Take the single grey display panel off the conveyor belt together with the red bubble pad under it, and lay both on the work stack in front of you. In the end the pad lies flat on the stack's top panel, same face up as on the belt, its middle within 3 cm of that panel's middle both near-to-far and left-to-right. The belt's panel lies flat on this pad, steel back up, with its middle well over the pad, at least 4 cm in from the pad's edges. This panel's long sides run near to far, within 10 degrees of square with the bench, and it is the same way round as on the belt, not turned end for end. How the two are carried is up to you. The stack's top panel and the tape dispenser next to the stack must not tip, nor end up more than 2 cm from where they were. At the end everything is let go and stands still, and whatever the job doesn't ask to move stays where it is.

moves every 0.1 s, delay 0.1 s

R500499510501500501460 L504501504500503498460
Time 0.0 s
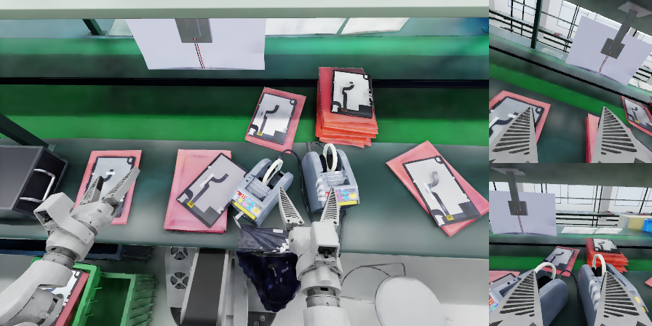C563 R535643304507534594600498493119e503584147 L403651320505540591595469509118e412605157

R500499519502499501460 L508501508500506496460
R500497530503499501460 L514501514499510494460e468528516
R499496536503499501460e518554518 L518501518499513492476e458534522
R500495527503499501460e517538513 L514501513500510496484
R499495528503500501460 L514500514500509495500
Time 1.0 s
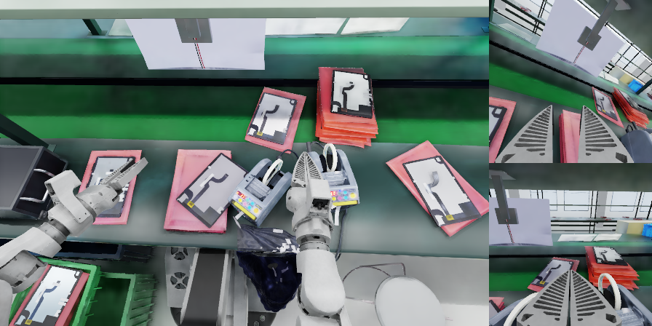C563 R537642329511528595599500489000e510618163 L416654331540539583585450482050e390625176

R501497533503504500500 L515502517500511494500
R501498536503504500500 L519503518500512493500
R501498533502503500500 L516503516499510494500
R501499533502504500500 L518503516499510494500e470503532
R501501536502505500500 L521504517500512493500e467500535
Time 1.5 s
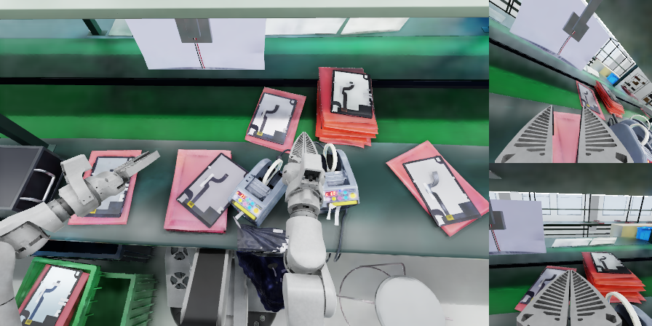C563 R538642345518524595598500482000e508632180 L425656338559534573574440468050e379632194

R500502532501504500500 L515505517500510495500
R500504532496505501500 L517505519499509494500
R500507534492507503500 L522506521498510493500
R500502529493505503500 L516504518498508495500e481498536
R499503527494505502500 L517505519495503496500e493502532
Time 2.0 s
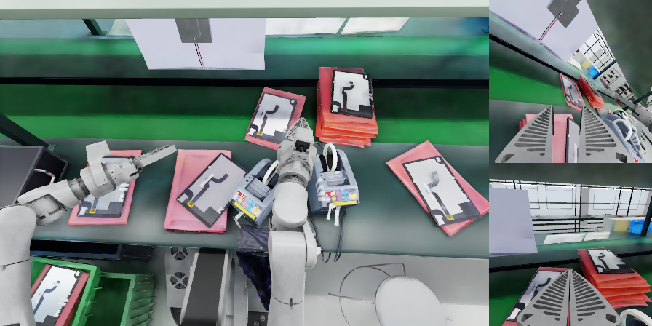C563 R539646361526531591596501472000e504641202 L437659346576528559559431458050e369634212

R500508528492506502500 L521508522491499495500
R498508527492505503500e488502552 L523507520490499494500
R498508525493505503500e490499548 L525506520490499494500
R498512524493505503500 L528507521489499494500e509507533
R499514524492505503500 L529506521490499494500e505503532
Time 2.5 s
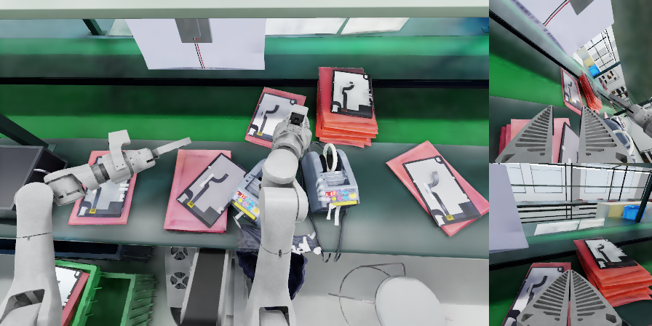C563 R540652372533544583593500463000e498642227 L449664354578531554552420471050e374638227

R500515522492505503500 L522511523490498495500
R500516519492505503500 L526509523490499494500
R500517518492505503500 L530509521490500494500
R499509512495503502500e499493523 L520503514494500496500e499497520
R499510511496503503500e502494522 L520503514494499496500e494494518
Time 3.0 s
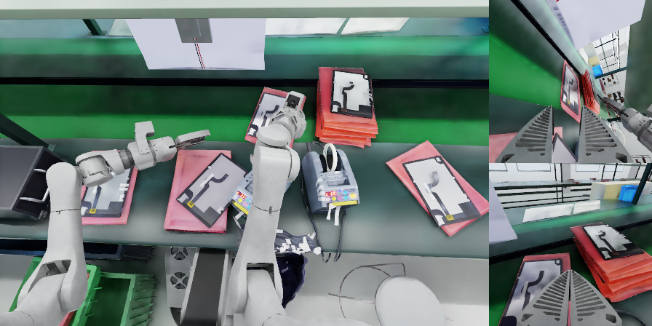C563 R541661381537557573589500455000e491636246 L463670363580534549545412487050e381640241

R504518511493505503500 L517513520492497497500
R501521514492505504500 L525512522491498496500
R497510511496502503500 L518504515494499496500e501495521
R499511509496502503500e504494518 L518503516495499496500e499493521
R502518508494504503500e505492522 L515512519493498497500
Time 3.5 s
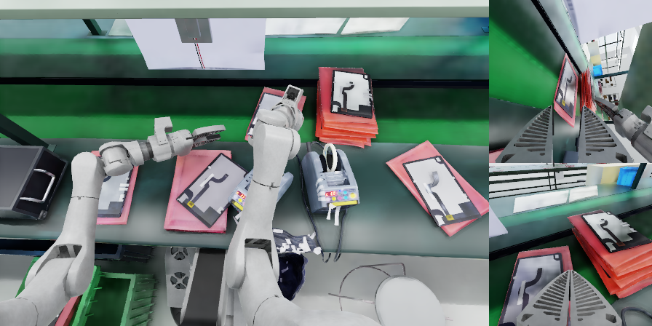C563 R541669386538566565586501449000e490631257 L475675369582535546540408500050e383639251

R504517510494504502500 L521508519492499496500
R501512510496503503500 L519504516494499496500
R499510508496502503500 L516502513496499497500
R499509507497502502500 L513503510496499498500e501494515
R498507506498501502500 L510503509496499498500e499493514
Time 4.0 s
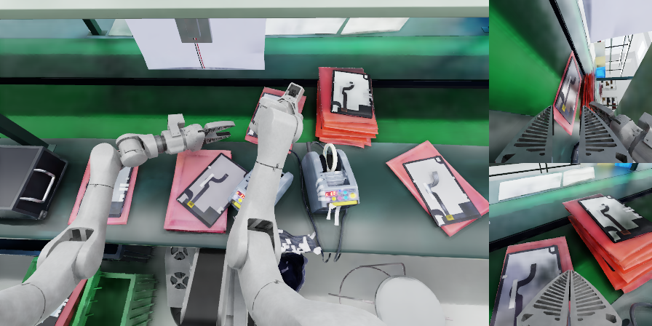C563 R543677389538573556583500444000e491627265 L484679375583536543535407511050e387637261

R500505504498501501500 L502504510
R500504503498501501500 L504503507498500499500
R500504503e506500505 L505501505
R501503503499501501500e507501504 L505500504499500499500
R503502502 L505501503
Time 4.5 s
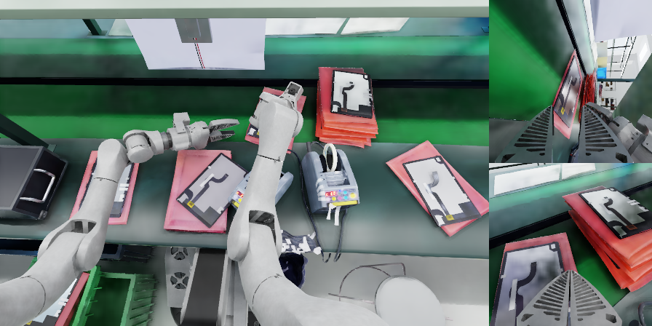C563 R542681390537576553582500443000e492625269 L487681378583536542533407515050e388635265

R501502503499501500500 L505502503498499499500
R501503502 L505501504
R501501502 L503500504
L501499503e497497504
hold
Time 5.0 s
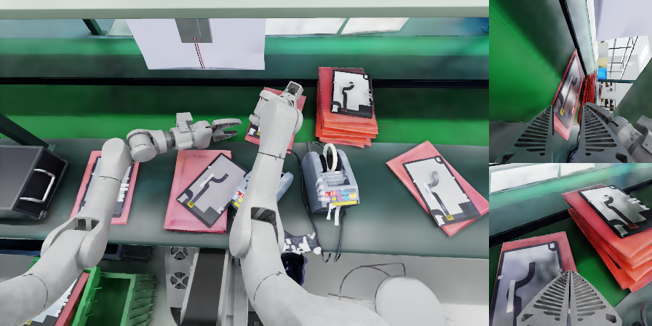C563 R542682391537577552582499443000e493625270 L489682378583536542532407517050e389634267

L497499503
L498498502
L499498501
hold
hold
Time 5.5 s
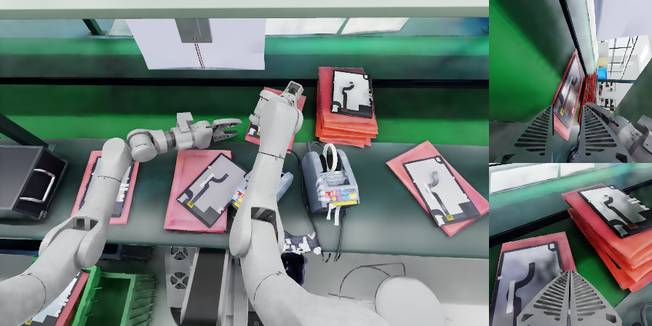C563 R543682391537577552582499442000e493624270 L489682379583537542532407517050e388634267

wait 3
R501502501 L502502501
R501504502 L503503502
R501504503500501501500 L503505503
R501503502 L502503502
R500502503 L503503502
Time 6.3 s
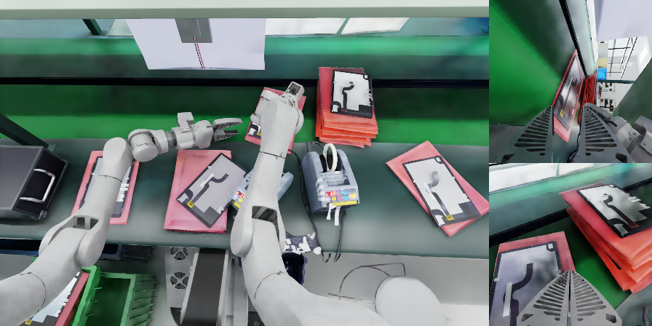C563 R544683392538577551581499442000e494624271 L490682379583536542532407517050e388633268

R500503503 L503504502
R502504503 L504505503
R501503502 L503504502
R501503502 L503503502
R501503503 L503504502
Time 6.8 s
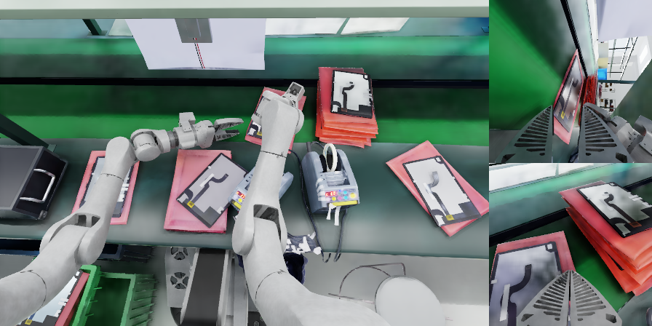C563 R544685393537577551581499442000e495624271 L491683380583536542532407517050e389633270

R501504503 L504504503
R501503503 L503503502
R501503503 L503503502
R501503503 L504505502
R501503503 L504505503
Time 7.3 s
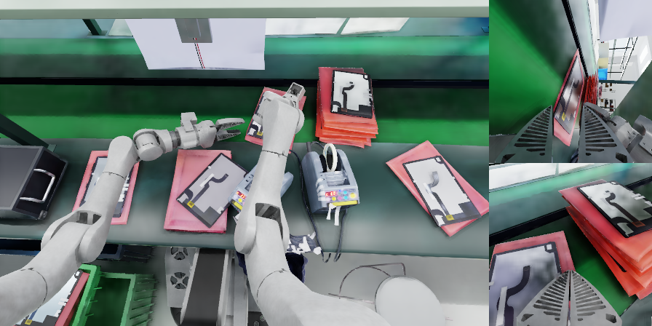C563 R545686394537577551581500442000e496625272 L492685382583536542532407517050e390632271

R501503502e506503501 L503503502
R501503502e507503501 L503503502
R502503502 L503504502
R501504502 L503504503
R499503503 L503503502
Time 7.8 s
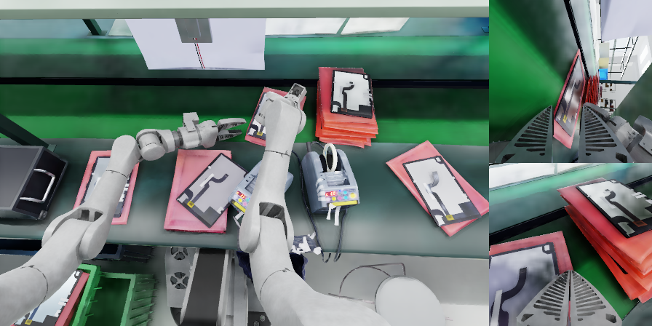C563 R547688395538577551581500441000e498625272 L493686383583536542532407517050e390631273

R498502504 L502503501
R498503504 L502503500
R499503504500500500500 L501504500
R499502503 L501503500
R499500502 L501504500
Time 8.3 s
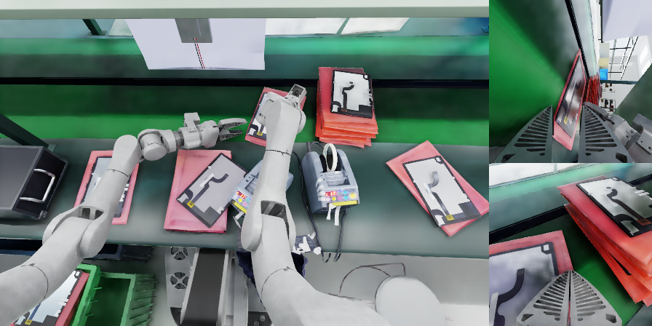C563 R547690396538577551581499441000e499625273 L494687383583536542532407517050e391630274

L501504500
L500505500
L500505500
L500506500
R500500500 L500500500
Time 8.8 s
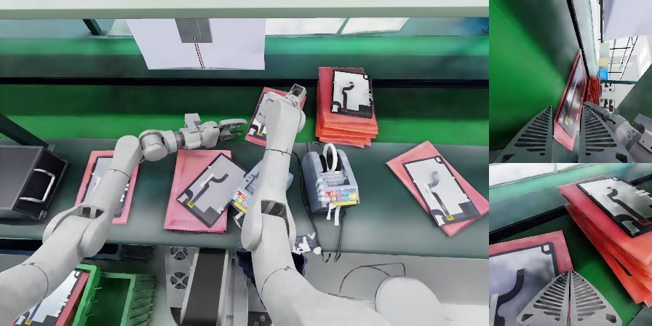C563 R547690396538577551581499441000e499625273 L494688383583535542531406517050e391630275

L500500500500500500500
hold
L501503499
L500503499
L500502499
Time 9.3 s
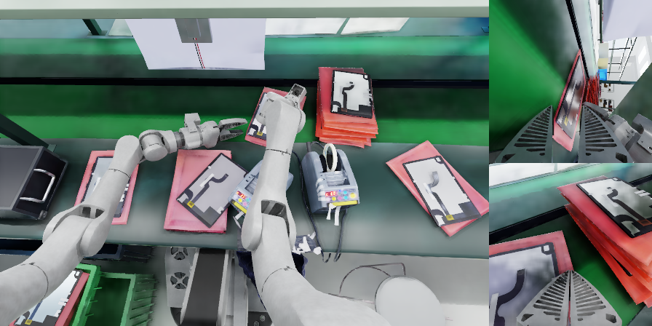C563 R547690396538577551581499441000e499625273 L494688384584535542531406517050e391630275

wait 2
R499501500
R499502500
R499504500
R499505499
R500506499
R501506499
R501505499
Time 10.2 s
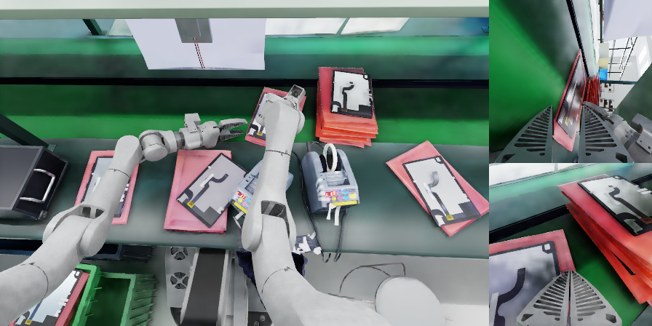C563 R547691397537577551581500441000e499625273 L494688384583535542531406517050e391630275

R501505499
R501504499
R500503499
R500503499
R501503499
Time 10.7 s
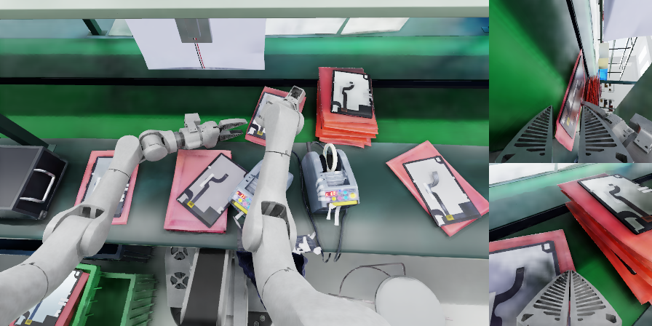C563 R547692397538577551581500441000e499626273 L494688384583535542531406517050e391630275

R500503499
R500503499
R500503499
R500502499
R500502499
R500501499
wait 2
R500500499 L504498501
L507497501499501501500
L508497502
R500502499 L508497503
R501502499 L507498504
R501502499 L506498505
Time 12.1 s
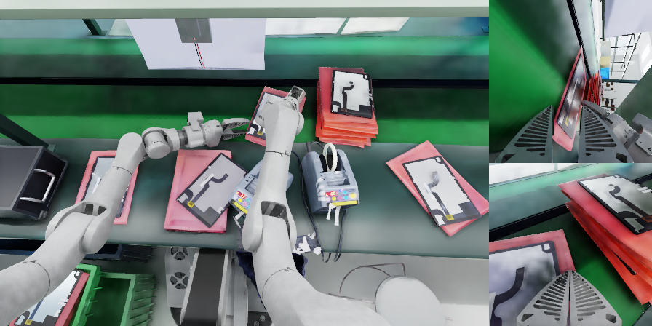C563 R547692397538577551581500441000e499626273 L497688384583537541533407517050e393629277

R500502499 L506497506
R500502499 L506497506
R500503499 L506495506
R500503499 L507494506
R500503499 L508493506
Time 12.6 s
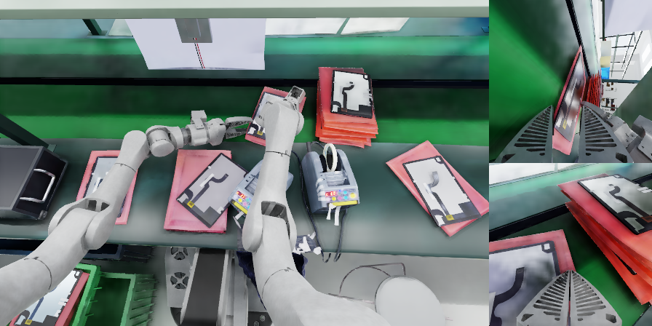C563 R547692397538577551581500441000e500626273 L500688385583537541533407518050e395628279

R500502499 L510491506503500499500
R500502498 L511491505505500498500
R499502498 L510491504504500497500
R499503498 L509492504504501497500
R499503498 L509492505504501498500
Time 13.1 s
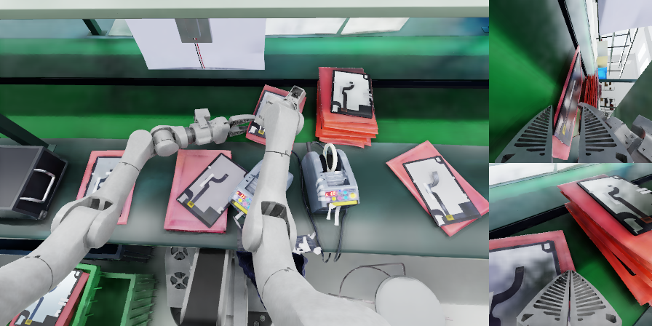C563 R547692397538577552581500441000e500626273 L503687387584534542532406513050e396627280

R499503498 L508491506504501498500
R498503498 L505492504503500498500
R498503498 L505493504
R499503498 L506493504503500498500
R499503498 L506493504503500498500
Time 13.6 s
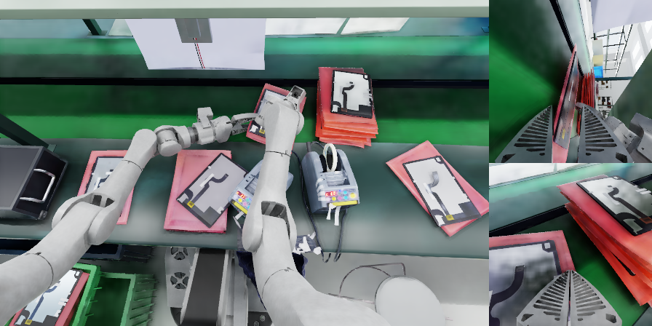C563 R547692397538577552581500441000e500626273 L506685388585531543531405508050e397625282

R498503498 L506493504503500498500
R498503498 L505493503503500498500
R498503498 L504494502
R498503498 L502495502
R498503498 L502496502
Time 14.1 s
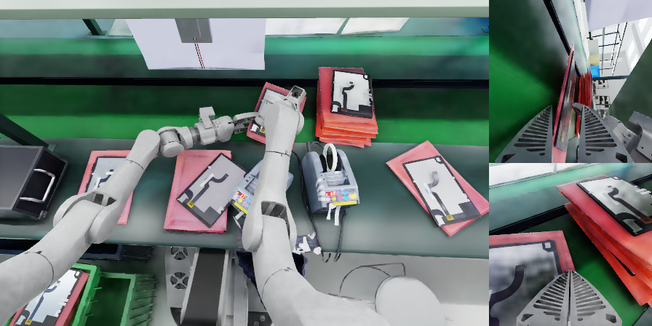C563 R547692397538577552581500441000e500626273 L508684389585529544529405505050e398625283

R498503498 L502496502
R498503498 L501495501
R498502498 L501496501
R498502498 L500498501
R498503498
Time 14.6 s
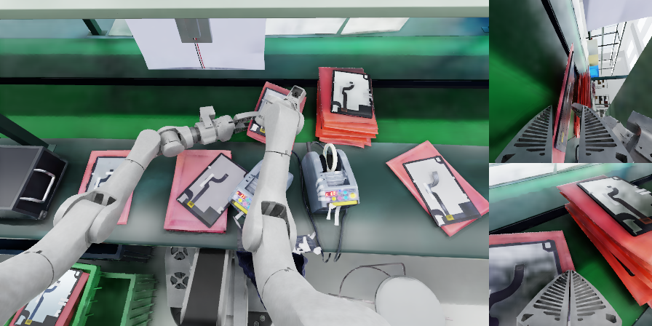C563 R548691397538577552581500441000e499626273 L508684389586528544529404505050e398625283

R498503498
R498503498
R495489493 L498500501503501499491
R492476488 L496500501506502498491
R493480492 L493503502505501500483
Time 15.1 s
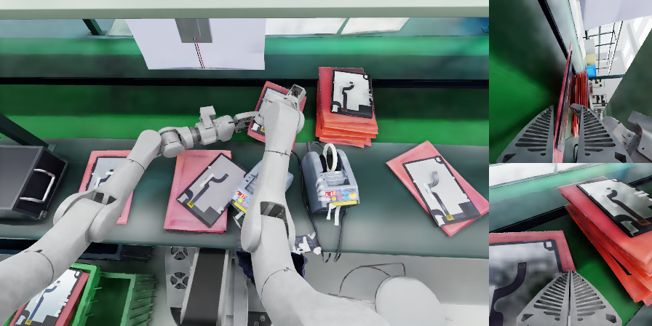C563 R547688395538577551581499441000e498625272 L509683389587525543527404501043e399624284

R496479492501499500500 L492503503505500500483
R497472489502497500500 L494503501506501499483
R496472489502497500500 L493505501505501500484
R497475490505492498500 L494503503502500501487
R497474491509487497500 L496502502500500501492
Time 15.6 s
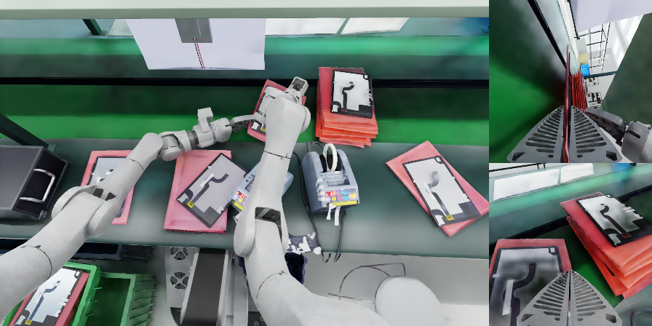C563 R544674391536575556584501445000e497627269 L507683390588519544524403493009e399621287

R505476487510486495500 L498502500500500500493
R506475486510486495500 L499502500500500500494
R506473486510485495500 L496499500497500499495
R509471486511486494500 L494494501495499498495
R509473488510488494500 L487489501491498496495
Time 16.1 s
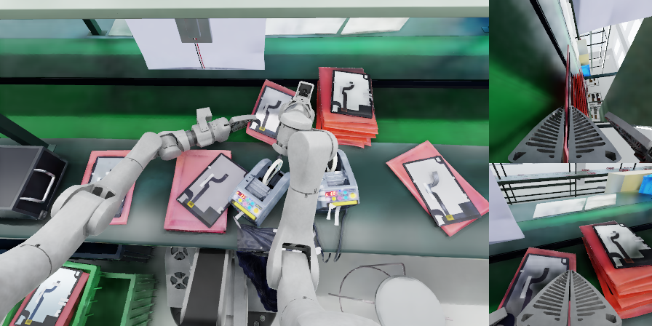C563 R543659387523560577595503469000e513640254 L506683391588519544524403495006e398621287

R506475490508489495500 L481489498488498494495
R506486494504494497500 L474490496491497496495
R504496497 L473493496496497498495
Re513500496 L476497495498497499495
Re515500497 L481499496498498500495
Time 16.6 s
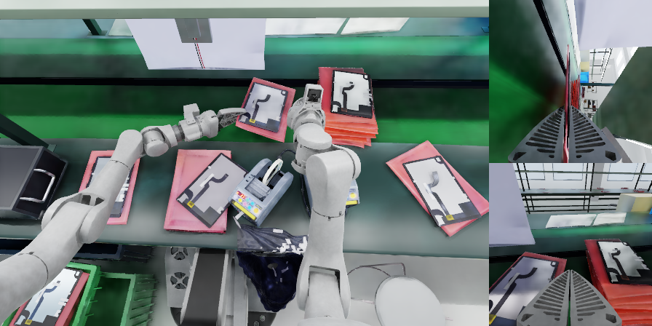C563 R544651384516552584598500482000e528644245 L495676392586519547517402509006e391625281

R505500500 L485498496499499500495
L487499497499499500495
L488500498
Re516499497 L491500498500499500495
Re519498496 L492500498e499505492
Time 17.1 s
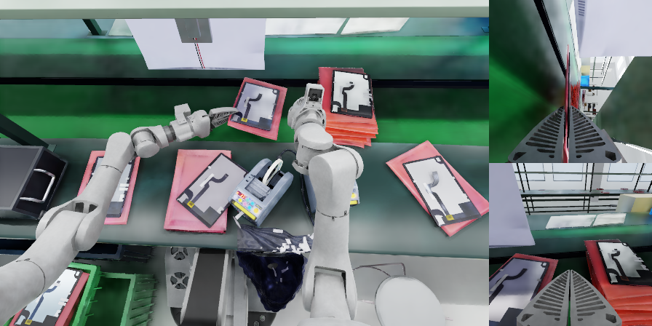C563 R544651384516551584598500481000e531644245 L488675392585520549517402511006e388628276

R504500501 L494500498
L498501496
L497501497499499500495
Re515498497 L494500499
Re516498497 L496500498
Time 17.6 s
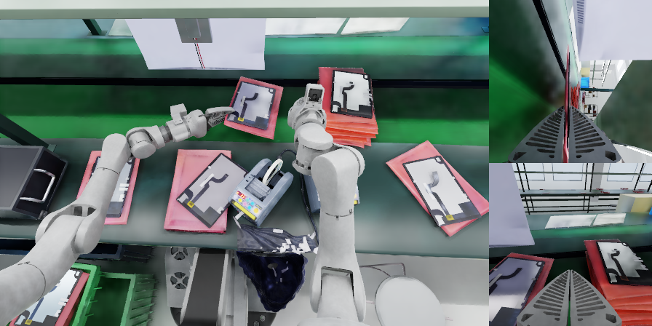C563 R544651384516551584598500481000e535643244 L485674392584520550517402511006e387629274

R503500500 L498500499
L499501498
L499501498
L499501498
hold
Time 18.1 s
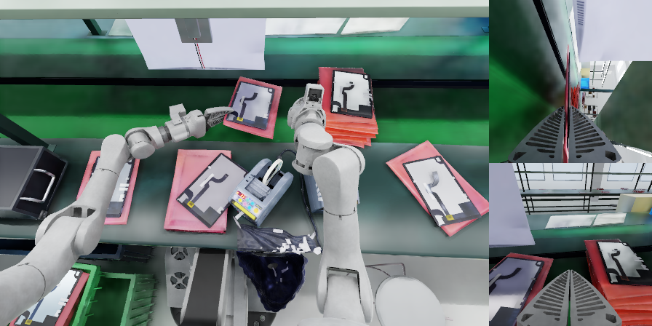C563 R545651384516551584598500481000e538643244 L484674392584520551517402511006e387629273

hold
hold
hold
hold
R500500499500500500540 L492500493
R500500500500500500540 L483500486501499500495
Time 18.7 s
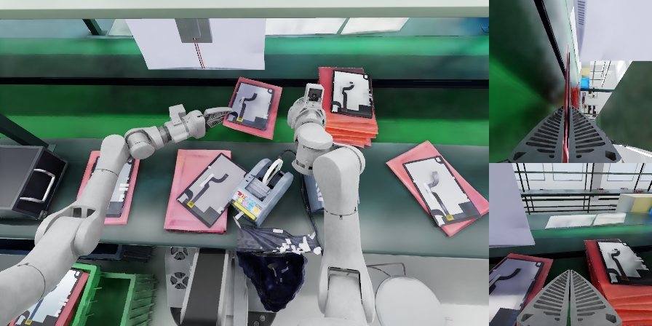C563 R545651384516551584598500481006e538643243 L483674391584520550517402511006e386630272

R500500500500500500540 L476503479
R500499500501500500540e509499498 L473505475500499500495
R500499500501500500540e510498497 L474505476500499500495
R503501500500500500540 L474505475500498500495
R500501500499500500540 L474504474
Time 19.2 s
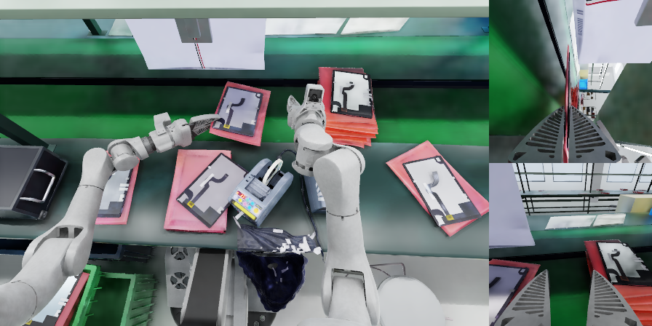C563 R545651384516551585598500481084e540642243 L470673383583518553515402510006e380634260

R500500500500500500529 L474505473
R501498501501500500514 L483505481499500500495
L484504481499499500495
L480501475500498500495
L476503470
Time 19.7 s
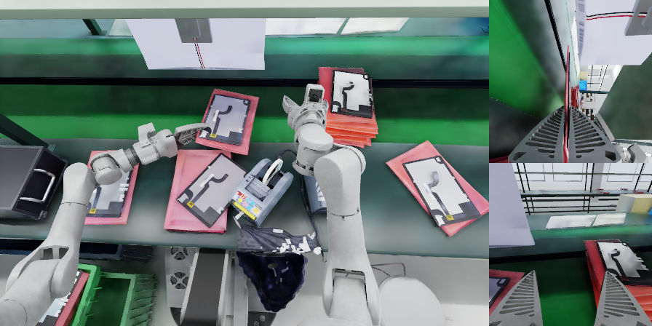C563 R545651384516551585598500481119e541642243 L459673373582518555515402510006e374636248

Re508498500 L486505478e485495480
Re508498500 L488503478501500500495e484493480
L482501475502499501495
L479501469502499501495
L487501479
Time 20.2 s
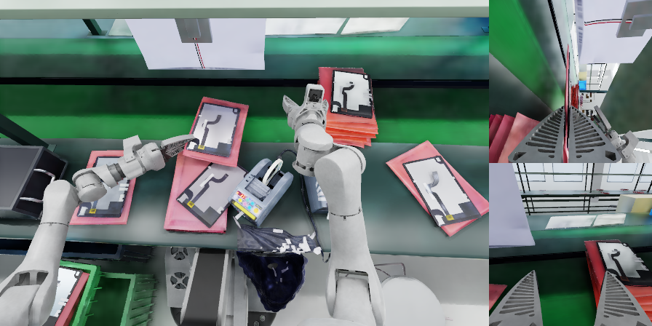C563 R545651384516551585598500481119e543642242 L449673361581517556515401508006e367634235

L491503476502501501495
L489500470503501502495
L488500464503501502495e486487468
L493502474e488489479
L491503476501500502495
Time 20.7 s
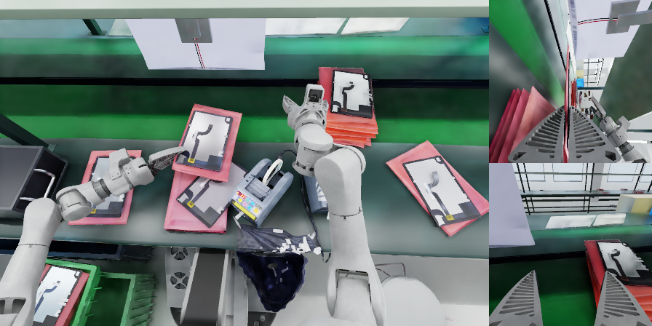C563 R545651384516551585598500481119e543642242 L443671348582515556516401503006e362630222

L490499471503500502495
L491500464503500502495
L494502476
L497504475501500501495
L497503470502500501495
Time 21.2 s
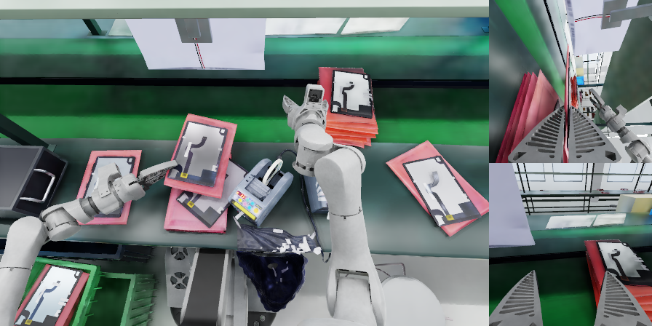C563 R545651384516551585598500481119e543642242 L439670335581515556518402499006e360626210

L498504476
Re505498501 L501506479
Re505498501 L501505480
L502505480
L501503489
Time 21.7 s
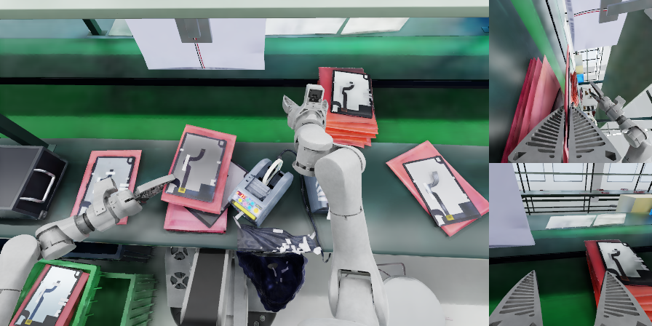C563 R545651384516551585598500481119e544641242 L438672323582514556519402498006e360622201

L501503492
L501503492
L501504491
L501503493
L501502495
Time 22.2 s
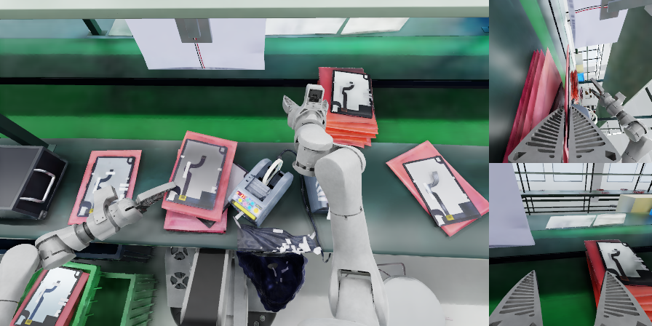C563 R545651384516551585598500481119e544641242 L439674318582514556519402498006e360621197

L501502496
L500502496
L501502496
L501502496
L500501498
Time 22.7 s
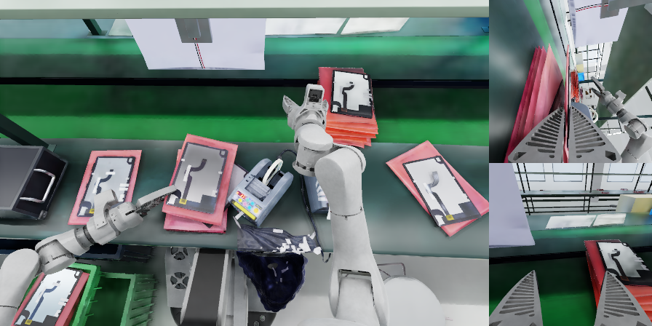C563 R545651384516551585598500481119e544641242 L440674315581515556519402498006e361620195

hold
hold
hold
hold
hold
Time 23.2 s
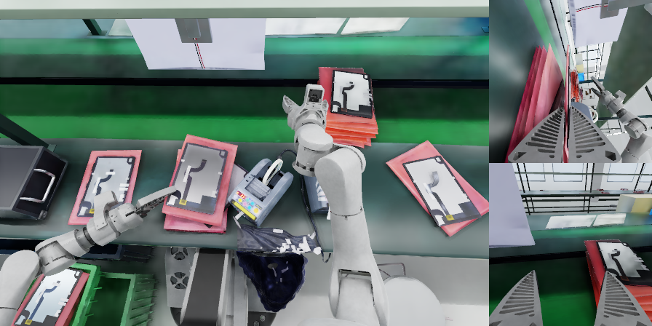C563 R545651384516551585598500481119e544641242 L439675315581514556519402498006e361620194

hold
L503501499
L505501499
L505501499
L504502500
L505503500
L505502500
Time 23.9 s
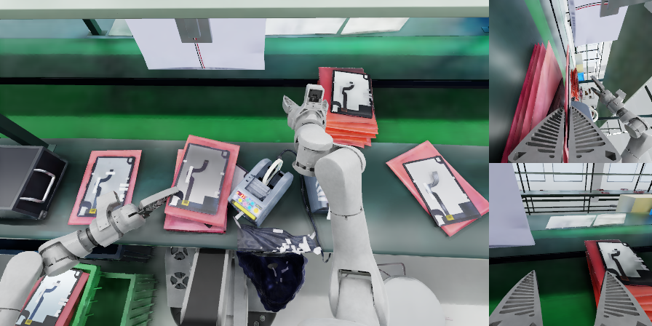C563 R545651384516551585598500481119e544641242 L442675314581514556518402498006e362620194

L505502500501500501495
L504502500
L504501500
L505501500
L506502499
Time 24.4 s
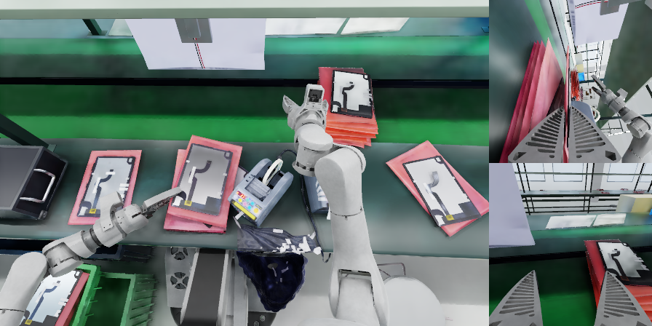C563 R545651384516551585598500481119e544641242 L443676314581514557519402497006e363621193

L507503498
L506503498
L504502498
L503501498
L503501498
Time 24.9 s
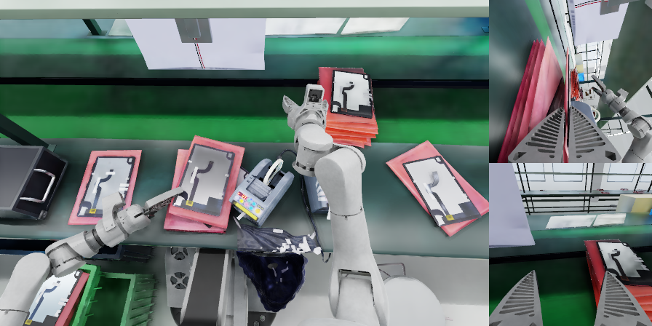C563 R545651384516551585598500481119e544641242 L445676315581514557519402497006e364621193

L503501498
L503501498
L502501498
L502501498
L502502496499499500495
L501502495499497500495
L501502495
L501501497
L501501498
L501501498
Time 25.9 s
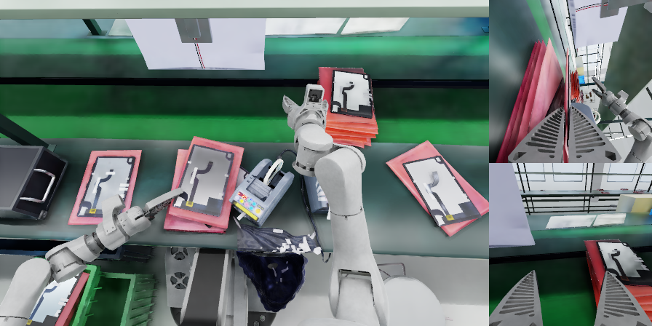C563 R545651384516551585598500481119e544641242 L444676314579514560519402498006e365621190

L501502498
L501502498
L501501498
L501501498
L501503498494500503527
L501505498488500505527
L502505497487500506521
L501505497487499506500
L501505497487499506500
